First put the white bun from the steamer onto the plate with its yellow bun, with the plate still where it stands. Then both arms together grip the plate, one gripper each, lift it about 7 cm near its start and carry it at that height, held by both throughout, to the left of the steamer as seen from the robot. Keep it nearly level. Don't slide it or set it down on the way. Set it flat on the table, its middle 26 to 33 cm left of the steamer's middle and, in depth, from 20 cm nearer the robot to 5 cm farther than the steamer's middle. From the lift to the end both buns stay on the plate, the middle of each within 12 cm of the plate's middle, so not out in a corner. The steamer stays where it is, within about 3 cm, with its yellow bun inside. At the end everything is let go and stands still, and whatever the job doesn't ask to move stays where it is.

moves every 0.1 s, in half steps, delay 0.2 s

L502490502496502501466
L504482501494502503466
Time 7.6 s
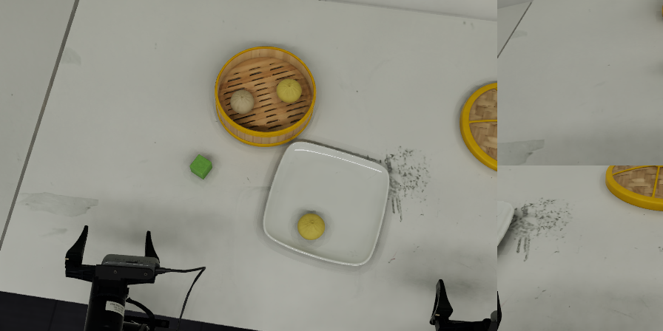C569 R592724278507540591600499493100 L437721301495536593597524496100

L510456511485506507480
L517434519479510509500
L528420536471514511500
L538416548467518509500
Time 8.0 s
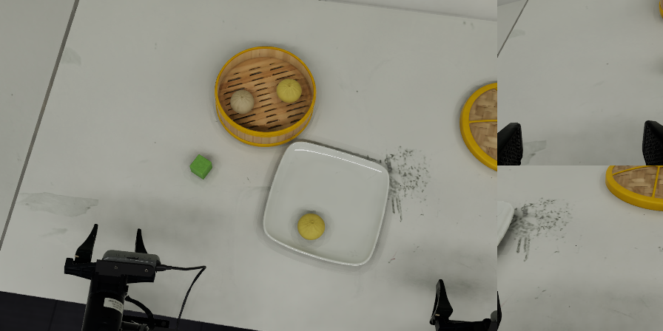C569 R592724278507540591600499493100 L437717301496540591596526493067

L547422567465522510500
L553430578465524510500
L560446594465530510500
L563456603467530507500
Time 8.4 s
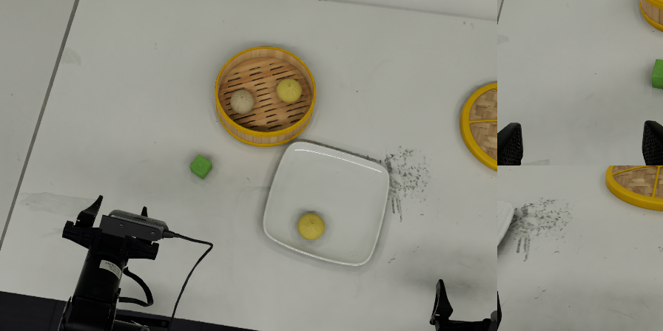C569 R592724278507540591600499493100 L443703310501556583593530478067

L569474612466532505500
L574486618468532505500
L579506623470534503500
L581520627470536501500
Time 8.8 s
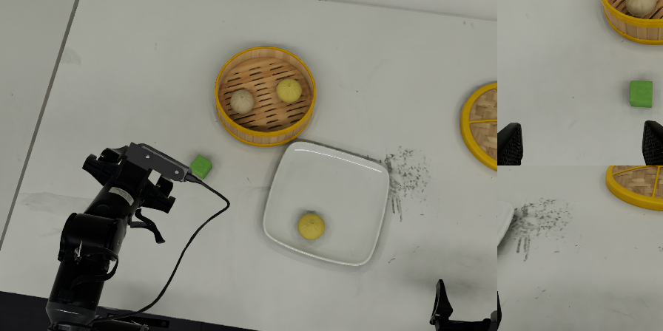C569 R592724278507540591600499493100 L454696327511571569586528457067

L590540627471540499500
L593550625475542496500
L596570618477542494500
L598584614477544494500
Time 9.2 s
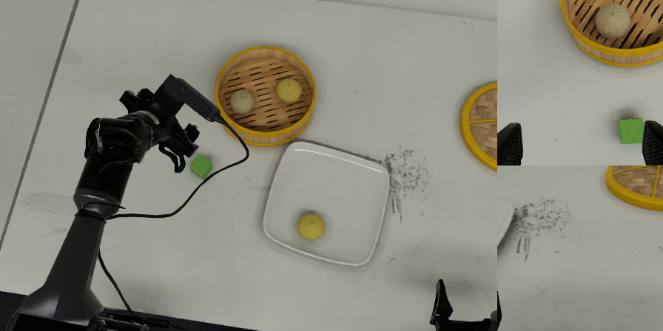C569 R592724278507540591600499493100 L466701350522582552575520437067

L596598602478544491500
L594606590482542489500
L577594564486536488500
L564578546490530489500
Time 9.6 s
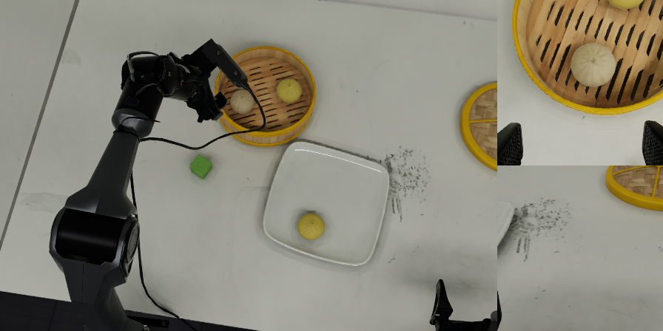C569 R592724278507540591600499493100 L480716369534587534559508420067

L542542523495518493500
L528514508497510494500
L516498499499506496500
L514494498
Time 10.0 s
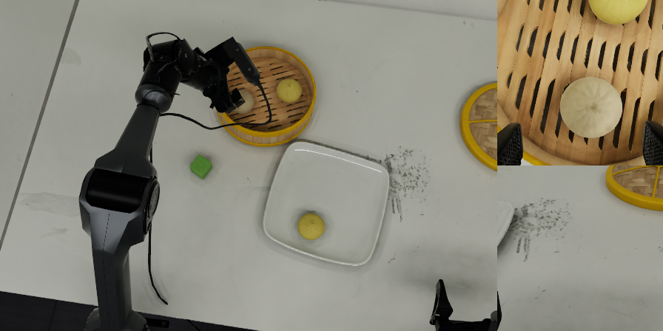C569 R592724278507540591600499493100 L488729377542588524547501412067

L512498498
L512498498
L510498498
L508500497
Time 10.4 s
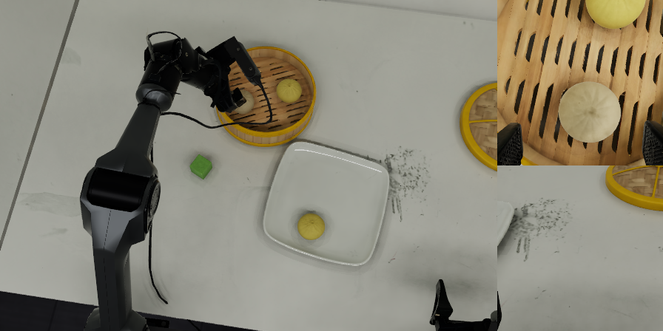C569 R592724278507540591600499493100 L488729377543587524547501412067

L504502499
hold
hold
hold
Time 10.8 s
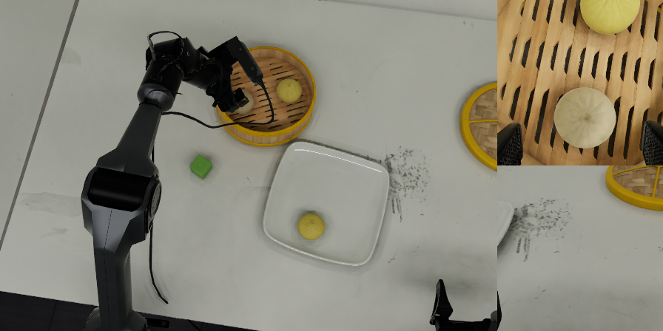C569 R592724278507540591600499493100 L490729377544587523546500411067

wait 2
L502510502
L507520503
L513546506
L518570509
L517580507
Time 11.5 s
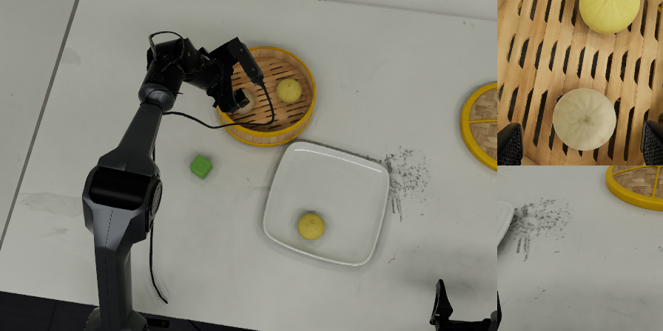C569 R592724278507540591600499493100 L490730377544587523545500411067

L515578506
L511556506
L507538505
L503520504
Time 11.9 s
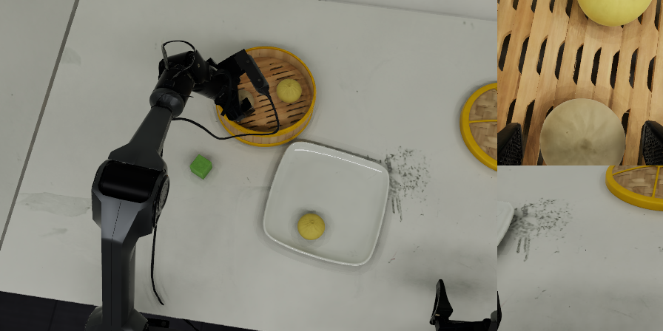C569 R592724278507540591600499493100 L493742378544587522545500411067

L500510500
L498508500
L498508498
L498506498
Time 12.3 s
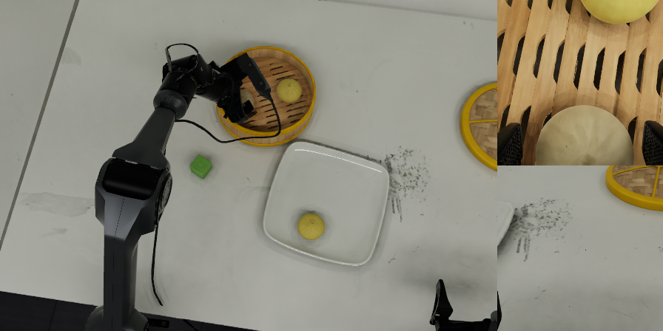C569 R592724278507540591600499493100 L494744379544587523545500411067

L498506498
L500504500
hold
hold
hold
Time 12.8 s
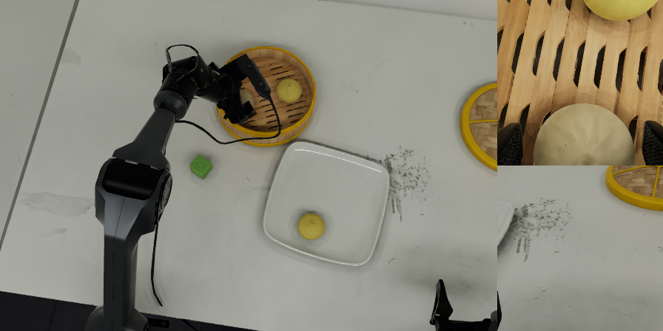C569 R592724278507540591600499493100 L494745379544587523546500411067

hold
L498502498498500500469
L500500498498500500469
L500500500498500500483
L498500500498500500494
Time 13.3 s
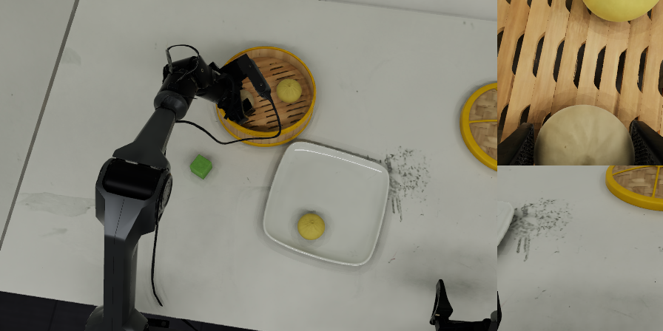C569 R592724278507540591600499493100 L494745379544587523546500411048

L498500500498500500494
L500500500500500500494
L500488502500498500504
L500476502
L502446502
L502420502502502500500
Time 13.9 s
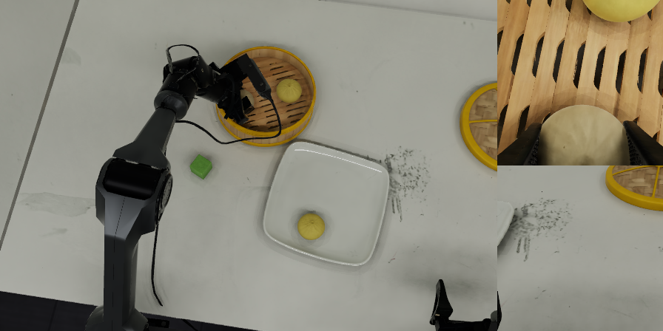C569 R592724278507540591600499493100 L494745379544587523546500411043

L509402494502500500500
L516394487502498502500
L545420466501492504500
L569452448499488506500
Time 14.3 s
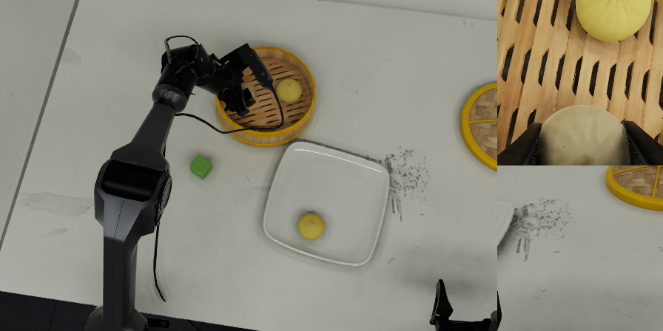C569 R592724278507540591600499493100 L495736378544587521546498411043

L595486426497486507500
L607510412499484508500
L608520403503484506500
L603518400507484503500
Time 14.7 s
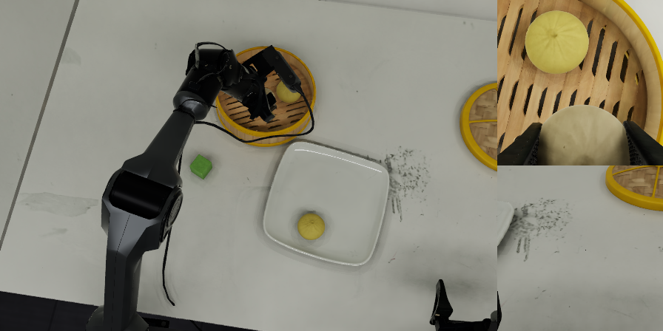C569 R592724278507540591600499493100 L507730369539590520551497414043

L596512393508486499500
L591506390509488494500
L585502385511492490500
L576500384512496488500
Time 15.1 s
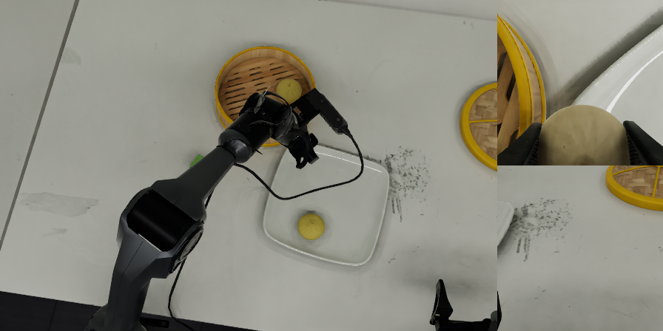C569 R592724278507540591600499493100 L525735349534591522557499418043

L559496403510498488500
L546492422508500487500
L526486459506500489500
L512484488507500493500
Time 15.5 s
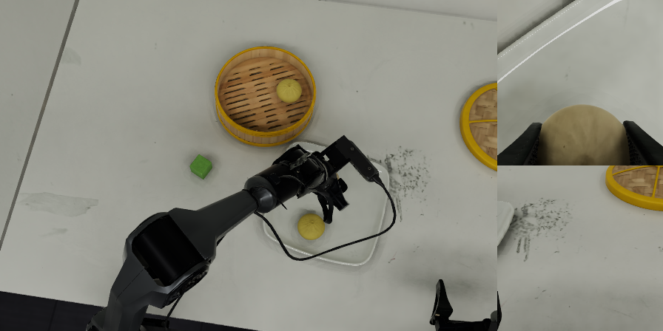C569 R592724278507540591600499493100 L537738329536590525558499419043

L505482503507498495500
L501482508507498495500
L501484508505500495500
L503484506505502495500
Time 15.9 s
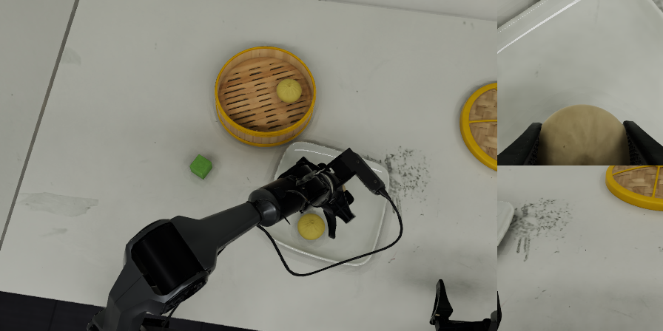C569 R592724278507540591600499493100 L539738325538589526559499419043

L503486504
L501492504
hold
hold
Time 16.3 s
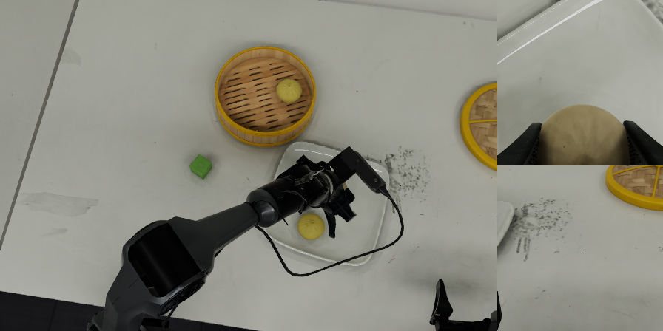C569 R592724278507540591600499493100 L539737326540587528560499420043

hold
L500510500
L500520502
L502540502
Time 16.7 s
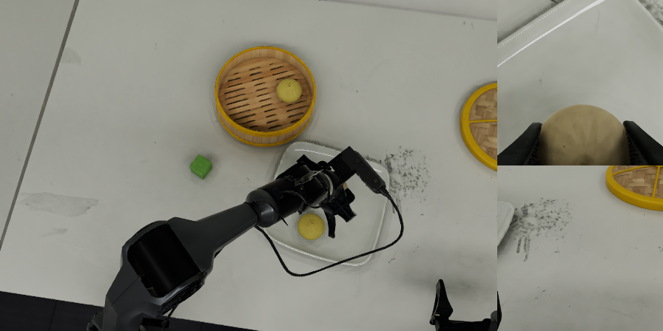C569 R592724278507540591600499493100 L539736326540587528559499419043

L502560502
L500570502
L500568500
L500550500
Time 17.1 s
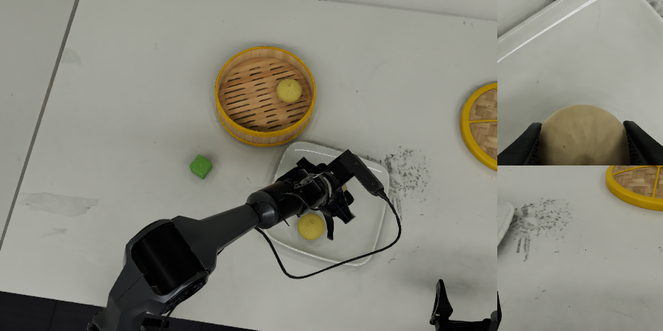C569 R592724278507540591600499493100 L539741326541586529559499419043

L500536500
L500524500500500502490
L500518500498500502504
L498514500
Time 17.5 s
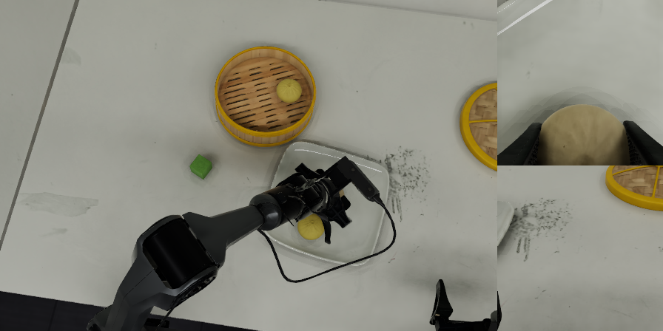C569 R592724278507540591600499493100 L539748326541587529558500419043

L498514500
L498514498
L498514498
L500510500
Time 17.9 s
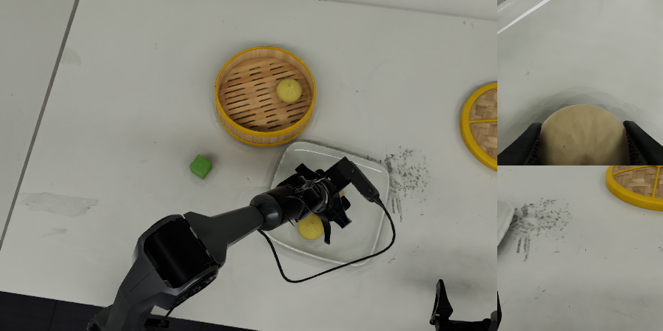C569 R592724278507540591600499493100 L539748326541587529558500419043

L500506500
hold
hold
hold
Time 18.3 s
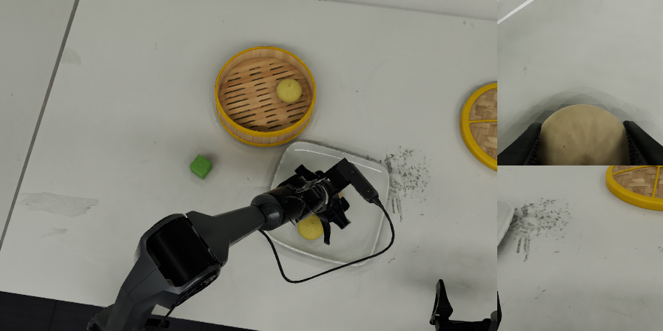C569 R592724278507540591600499493100 L539750326540587528558500419043

R494502501492498503460 L500500500500498500524
R490506500487496506460 L500500500500498500524
R474510504470492517460 L500490500500500500514
R459512509456490526460 L498478498
R445512521445488537471 L491454497500498500500
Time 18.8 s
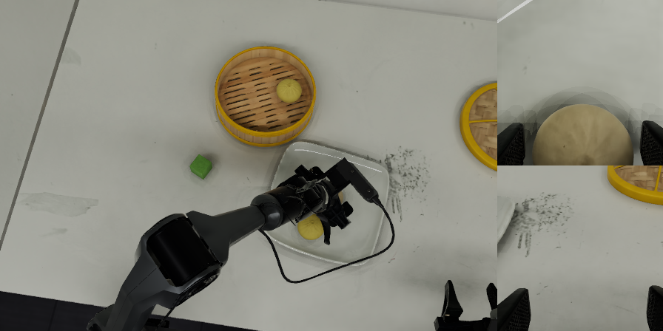C569 R591725278506544590600500494059 L539750326540587528559500419065

R436512531440488544488 L483430495
R431514548441488550500 L463426498493486493500
R429514562446488553500 L442436503486476488500
R432520580452492556500 L412470508476458480500
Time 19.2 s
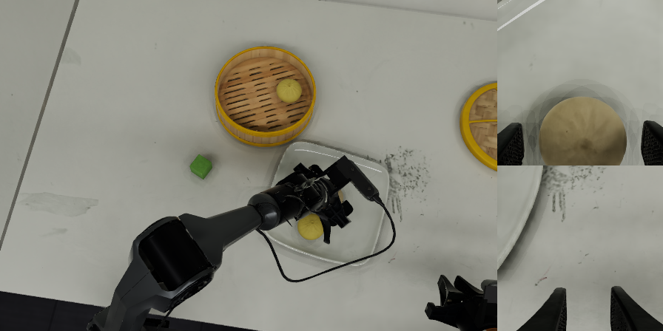C569 R583728281489569572598519497024 L538744325539588528559499419065

R438526591457496558500 L390500508470446477500
R450538601463500557500 L382516509470438475500
R457546606469506556500 L382518511473434474500
R468546592477508546500 L402512510480442477500
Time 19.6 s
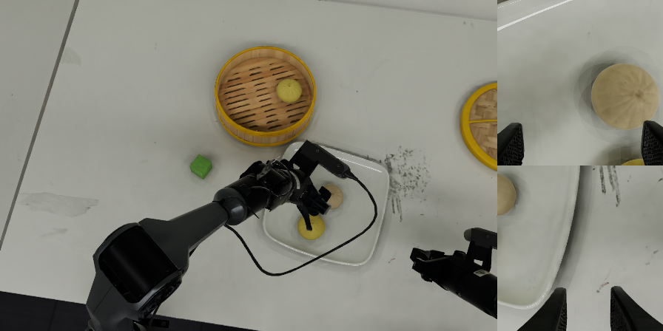C569 R573732295464579549588547490024 L523739327541587526576483438065

R476540577486508537500 L420508507487452482500
R485524547493504521500 L454500503494472489500
R491510522498500512500 L478496502499488494500
R493500507499498506500 L492494499
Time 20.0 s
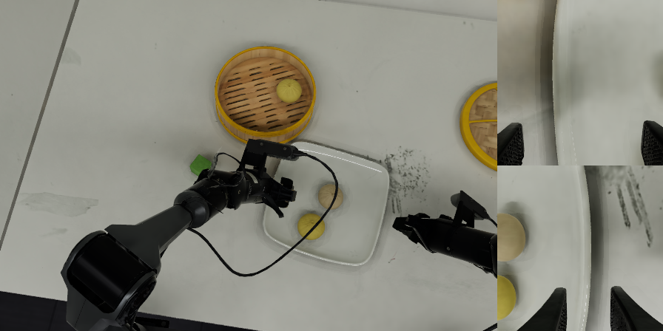C569 R569741309448575541574563477024 L508742329542586529589467468065

R494496503499498506500 L496496499
R494496501 L495496497
R494498501 L493496497
R496498501 L496496499
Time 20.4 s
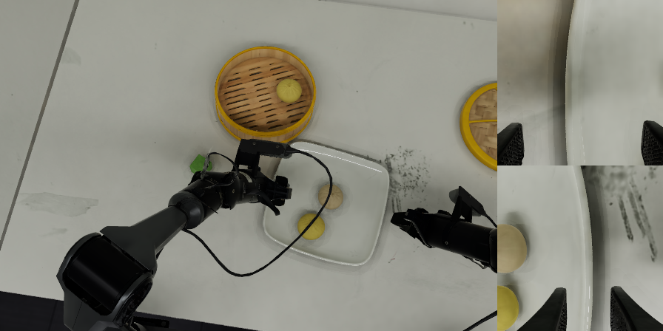C569 R569742311447574541572565476024 L507742329543585530589466471065

hold
hold
hold
hold
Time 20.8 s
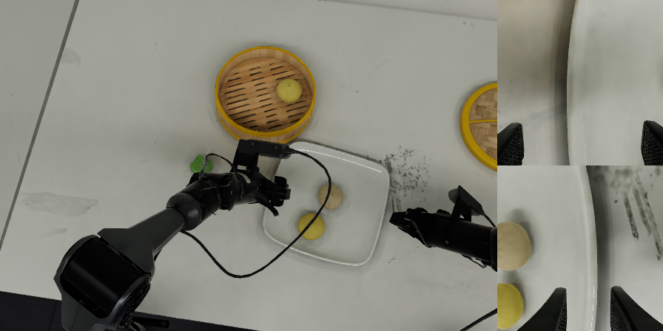C569 R568741311445573540571566476024 L506741329543585531589466470065

R496504503 L502506502500500500460
R495508505 L505512503500500500460
R487520510 L509526507500500500475
R482530515 L511540508498500500494
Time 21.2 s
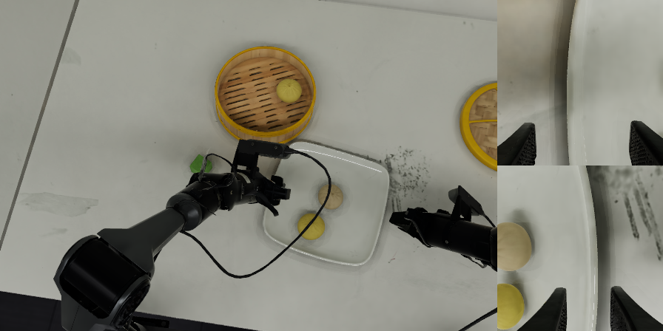C569 R568742311445573540571566476024 L506741329543585531589466470042

R480536515 L513548508
R482536515 L513548508
R486530514 L513540508
R486524512 L513534508
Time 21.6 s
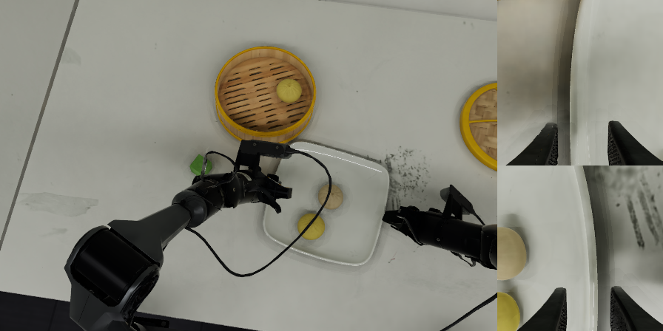C569 R565746313444573540570567475024 L507746331543584531589465471027

R489518510 L511524506
R491514508 L513518506
R494510503 L513510504
R498508500 L513506504
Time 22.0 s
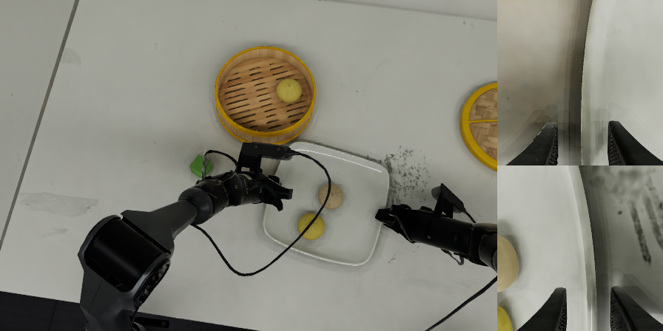C569 R563750315444573540570567475024 L508751332543585531590466472027

R500504500 L511504502
R500504498 L510504500
R500504498 L510504500
R500504498 L510504500
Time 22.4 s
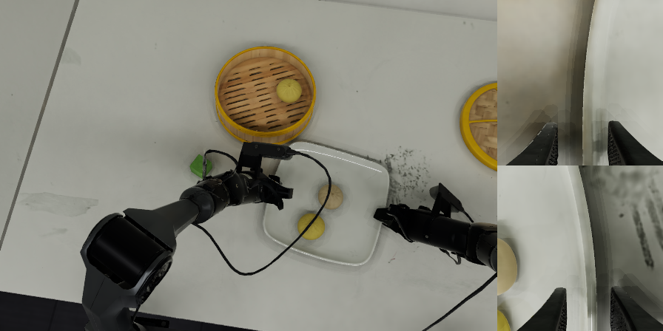C569 R563750316444573540570567476024 L508752332543585531590466472027

L508504499
L506502499
hold
hold
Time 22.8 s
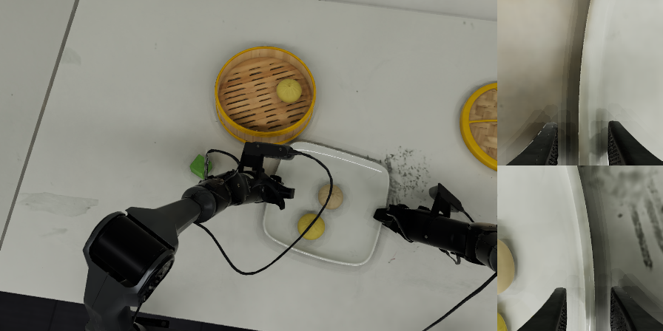C569 R563751316445573540571566476024 L509752332543585531589465471027

hold
hold
hold
R500500500500498500476 L500500500500498500473
R500500500500498500476 L500500498500498500473
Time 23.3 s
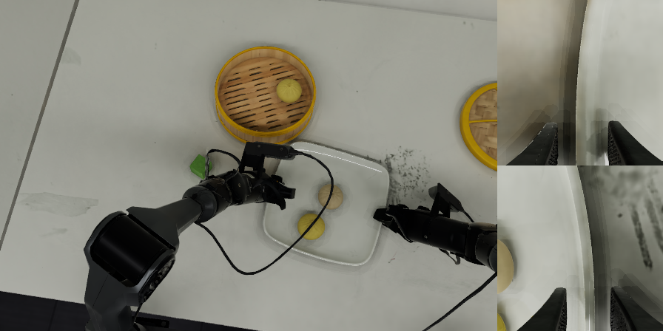C569 R563751316445573540571566476024 L509752332543585531589465471027

R500500500500498500491 L498502500500498502488
R502502500500500500493 L498502498500500502489
R502502500500500500493 L498502498500500502489
R500502500500500500493
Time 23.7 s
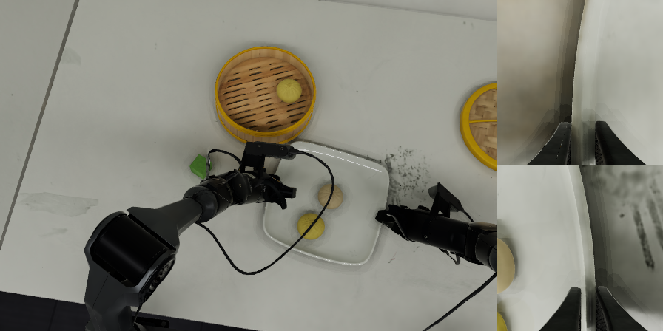C569 R562750316445573540571566476008 L510752332543585531589465472012

R500492498 L498492500
R500484498 L498484500
R500460500 L498462500
R500440500 L498440500
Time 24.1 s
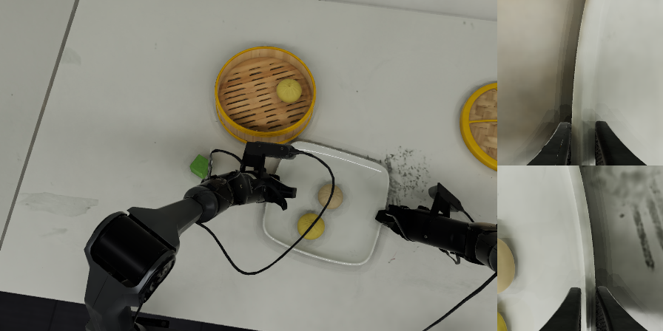C569 R562750316445573540571566476008 L510752332542585531590465473012

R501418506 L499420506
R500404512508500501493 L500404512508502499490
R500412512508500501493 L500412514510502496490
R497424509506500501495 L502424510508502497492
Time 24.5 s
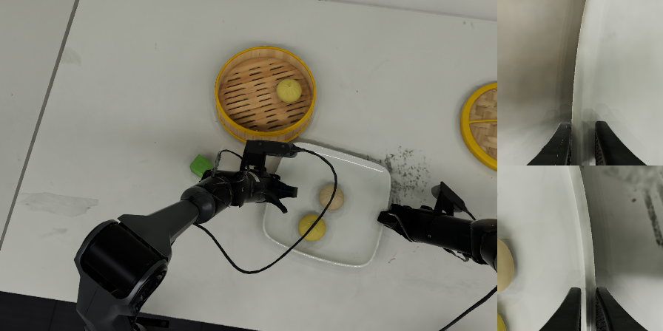C569 R563744314445575538571565474007 L509746330541587528590466474011

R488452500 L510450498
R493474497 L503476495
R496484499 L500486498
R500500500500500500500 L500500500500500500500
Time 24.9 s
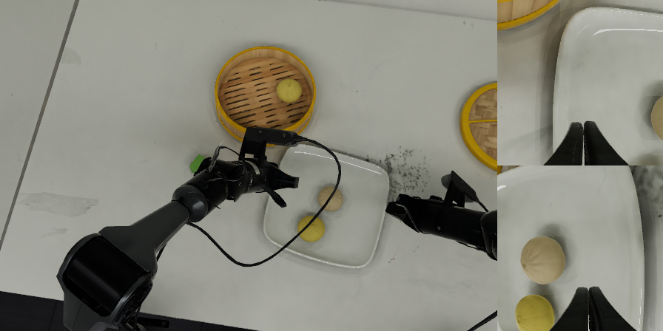C569 R563735316446574540572566476000 L509736332542585532590467471000

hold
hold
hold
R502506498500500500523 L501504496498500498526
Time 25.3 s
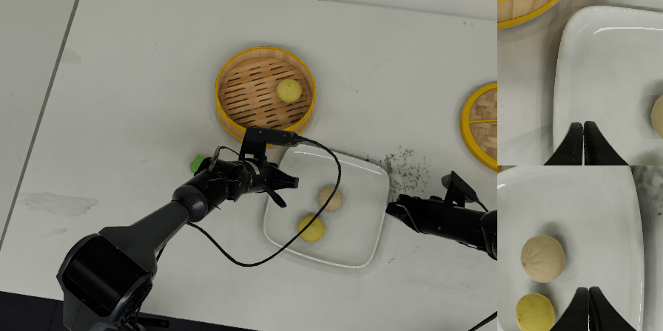C569 R563735315446574540572565476000 L509736332542585532590467471000

R501514494500500502523 L501510492497502496526
R504532487500500502515 L500524486495502493517
R507548481499500504500 L497538480494502489500
R511556482 L491546481494498489500
